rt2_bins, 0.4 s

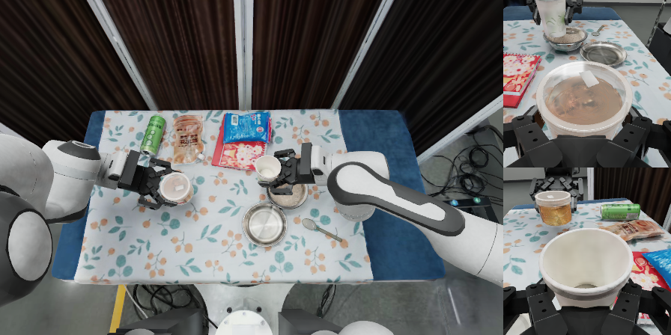R 492 -81 110, 10 91 -40, 99 -12 -2, 59. L 439 173 98, -10 -86 -50, -99 10 3, 78. Camera 185 -35 882, 39 -1 -92, 1 -100 2

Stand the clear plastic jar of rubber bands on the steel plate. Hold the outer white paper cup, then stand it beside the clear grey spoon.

0 126 105 129 128 128 122 78 116 92 128 128 128 121 57
